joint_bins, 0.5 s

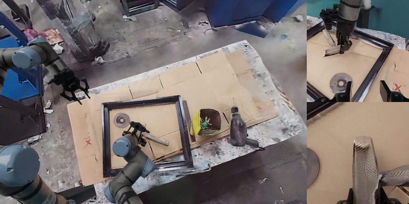R joints -30 -112 -110 -43 73 73, 473 3 57, 29 -7 -95, -25 -97 -1, 40. L joints -74 -121 -63 -130 63 154, 566 281 265, -47 -60 -64, -79 61 1, 45. Camera 352 -117 1098, 32 7 -95, 22 -98 0

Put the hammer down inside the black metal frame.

128 124 126 133 128 128 1 128 128 128 128 128 128 133
